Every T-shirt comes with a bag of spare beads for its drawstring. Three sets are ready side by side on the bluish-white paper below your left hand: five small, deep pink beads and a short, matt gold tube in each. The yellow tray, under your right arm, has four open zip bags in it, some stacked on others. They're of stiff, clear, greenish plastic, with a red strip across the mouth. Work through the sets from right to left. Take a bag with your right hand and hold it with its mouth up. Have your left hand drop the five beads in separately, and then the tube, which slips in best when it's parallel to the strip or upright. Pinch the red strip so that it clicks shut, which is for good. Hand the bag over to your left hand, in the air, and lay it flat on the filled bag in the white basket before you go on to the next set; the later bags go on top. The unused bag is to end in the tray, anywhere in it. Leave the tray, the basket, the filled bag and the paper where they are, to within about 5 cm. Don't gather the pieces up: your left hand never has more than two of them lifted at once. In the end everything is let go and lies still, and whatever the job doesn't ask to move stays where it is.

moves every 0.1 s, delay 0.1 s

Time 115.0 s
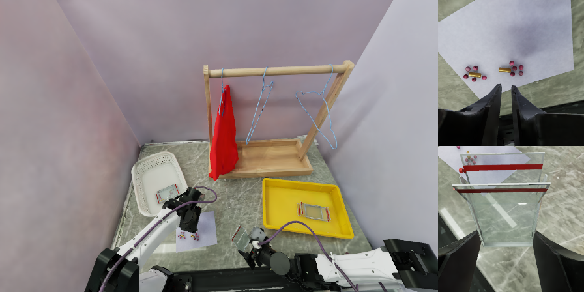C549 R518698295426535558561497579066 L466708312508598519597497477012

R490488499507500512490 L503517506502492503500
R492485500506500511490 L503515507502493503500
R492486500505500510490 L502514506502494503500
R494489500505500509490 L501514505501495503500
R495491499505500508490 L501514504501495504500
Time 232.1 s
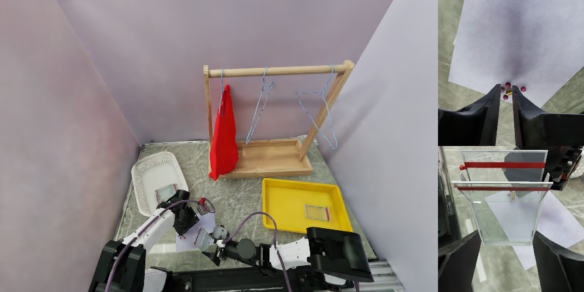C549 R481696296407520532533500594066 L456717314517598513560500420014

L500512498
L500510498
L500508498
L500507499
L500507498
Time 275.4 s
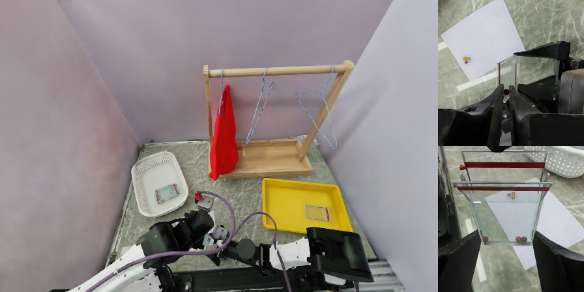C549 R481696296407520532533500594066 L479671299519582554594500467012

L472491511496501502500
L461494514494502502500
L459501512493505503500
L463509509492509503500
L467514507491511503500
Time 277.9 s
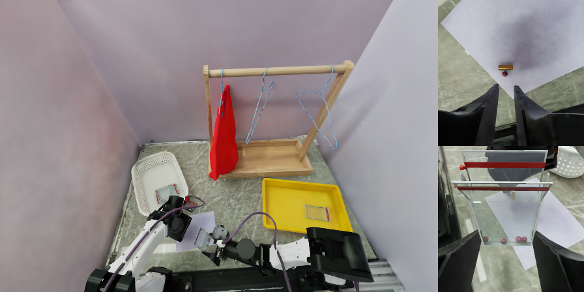C549 R481696296407520532533500594066 L452714307509598520591500458019

L497510502
L498507501
L498504501
L499501501
hold
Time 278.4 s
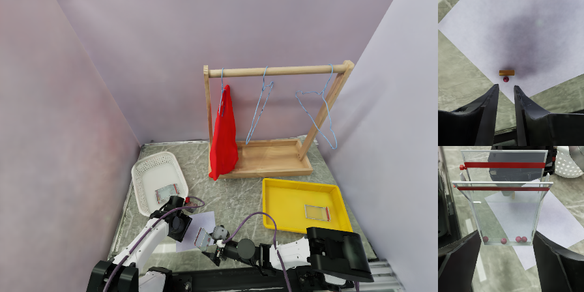C549 R481696296407520532533500594066 L451716308508598519591500458019

hold
hold
L499504500
L500507500
L501506500
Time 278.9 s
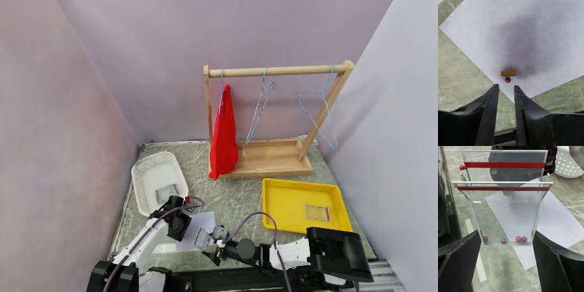C549 R481696296407520532533500594066 L451717308508598519591500458019

L502507500
L502507501
L502507500
L502505500
L502502501
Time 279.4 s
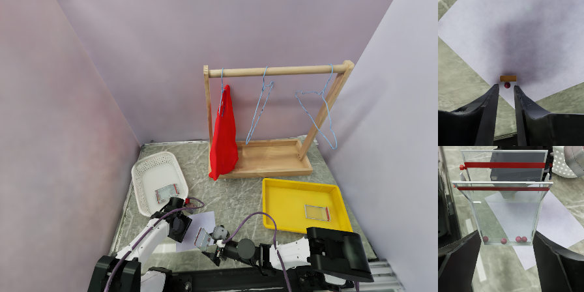C549 R481696296407520532533500594066 L451720307508598518591500458019

L502500501
hold
hold
hold
L501500500499500500481
L501500500499500500481
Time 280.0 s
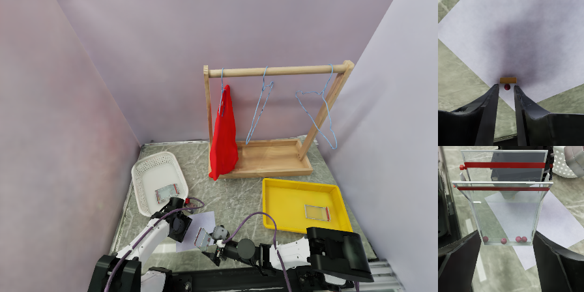C549 R481696296407520532533500594066 L451720308509598519591500458014

L501500500500500500490
L501499500500500500495
L501499501500500500495
L501499501500500500495
L502475500503500499495
L503452500505499498495
L506430499508498496495
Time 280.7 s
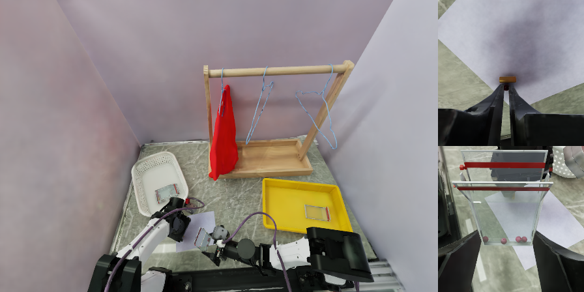C549 R481696296407520532533500594066 L451718307509598519591500458006

L508419498510497495495
L509423488507496495495
L508428481503495495495
L511431478503495495495
L513431479504494495495
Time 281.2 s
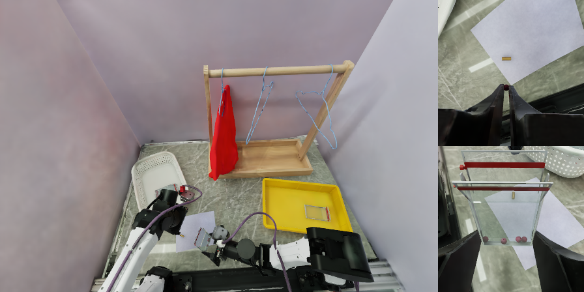C549 R481696296407520532533500594066 L455688310515592537591502460006

L521446476505494496495
L525462475505493497495
L526476475505491498495
L513486485504489499495
L510491492505487499495
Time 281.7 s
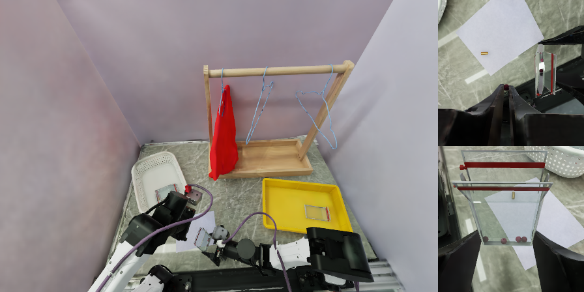C549 R481696296407520532533500594066 L468671302523588543589499455005

L508495497506486499495
L512497496507489499495
L513498496507491498495
L508499500506490499495
L503500504505490499495
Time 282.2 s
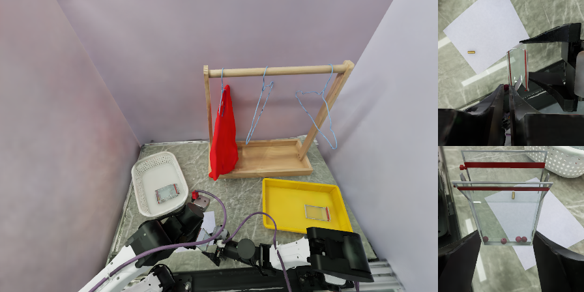C549 R481696296407520532533500594066 L475670297522586546591499459006

L502501506505491499495
L502502506505493500495
L504503505505494500495
L507503504506495500495
L507503505506494499495
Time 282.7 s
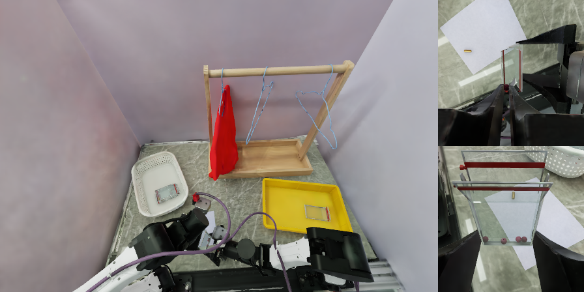C549 R481696296407520532533500594066 L477671296521585549593499463006

L505502506505494499495
L502500508505494499495
L500499510505494499495
L500499509505495500495
L500499508504496500495
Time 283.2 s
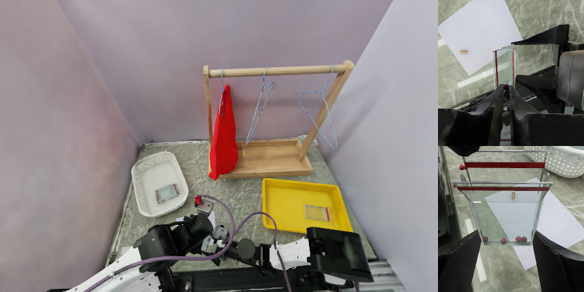C549 R481696296407520532533500594066 L479672295521584550593499464006

L499499508504497500495
L499499507503497500495
L500500505503498500495
L500499503
hold
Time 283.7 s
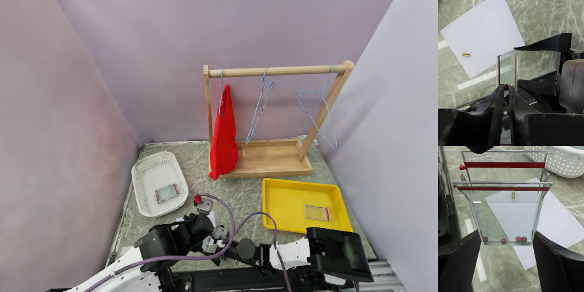C549 R481696296407520532533500594066 L478671297519582554594500467006

hold
hold
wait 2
L500495499499501500520
L500489499499501500520
L488489505498493500518
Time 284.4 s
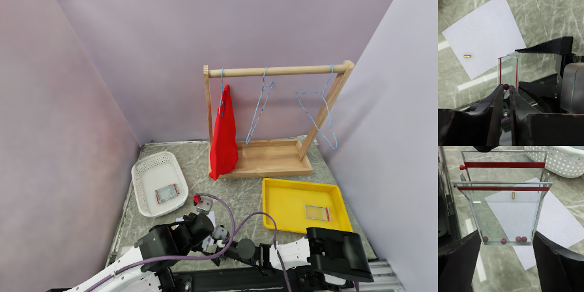C549 R481696296407520532533500594066 L478671297518582555595500468015

L476489510496486501500
L466494514495479501500
L463498513493477501500
L467503510493477501500
L470506508492477500500
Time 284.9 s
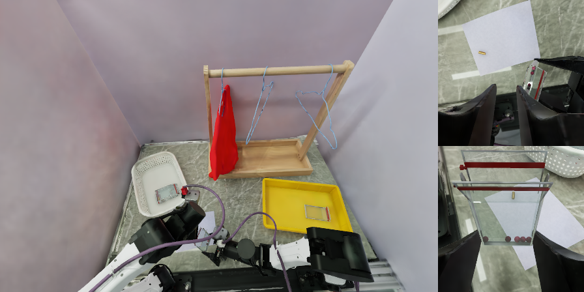C549 R481696296407520532533500594066 L469670303505583556599501489025

L474510507492477499500
L476514506492477498500
L479520504492476498500
L481526502492476498500
L485530502492475497500
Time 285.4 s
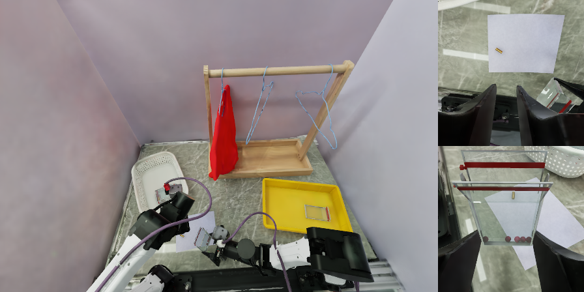C549 R481696296407520532533500594066 L458674307489587549598501521025

L487531504494474496500
L490533505495474496500
L492536505496473496500
L494538504497473496500
L494539504497472495500
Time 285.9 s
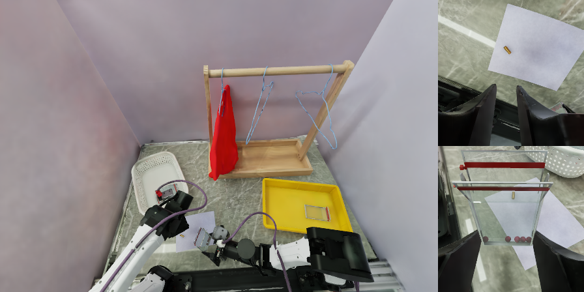C549 R481696296407520532533500594066 L454688308477591535587502549025

L494539505498471495500
L494539506498471495500
L495538505499473495500
L496534504499475495500
L498527504500479495500
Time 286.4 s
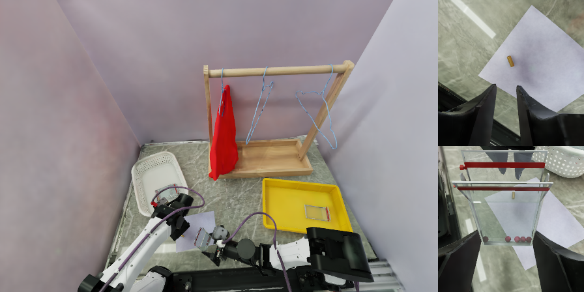C549 R481696296407520532533500594066 L451703308471593523567503574025

L499522504500482496500
L500518502499485496500
L499516500499487496500
L499514498498489496500
L499512496497491497500
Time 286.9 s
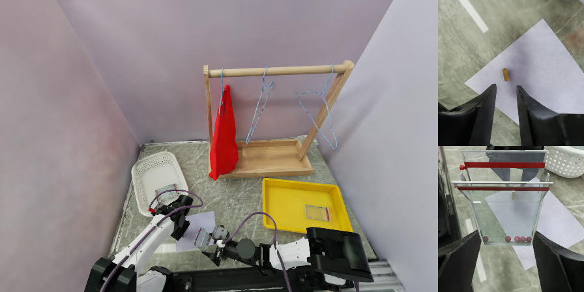C549 R481696296407520532533500594066 L450711310469593519552500586025

L499511496497492497500
L499511495497492497500
L498512494497492497500
L498509494496494498500
L499506494496496498500
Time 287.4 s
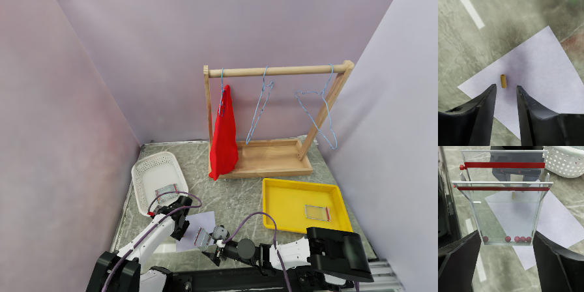C549 R481696296407520532533500594066 L450715311469594517544499590025

L499503494496497498500
L499502494497498498500
L499502493496498498500
L499502493496498499500
L499502493496499499500
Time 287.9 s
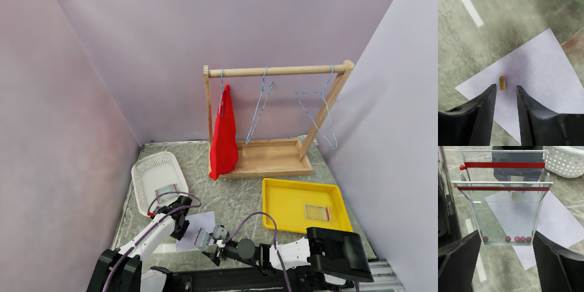C549 R481696296407520532533500594066 L450716311470594516542498591025

L499501494497499499500
L499501495
L499500495
L499500496
L499500497
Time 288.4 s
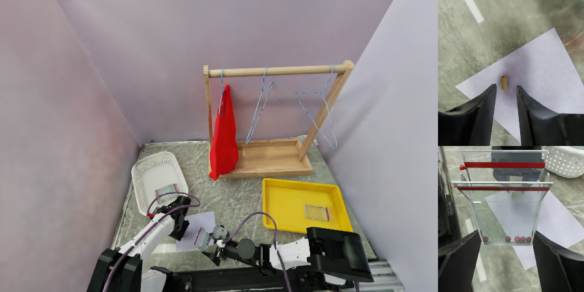C549 R481696296407520532533500594066 L450716310471595514541499591025

hold
hold
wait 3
L500501502500499501500
L500502502500498501500
L500505502
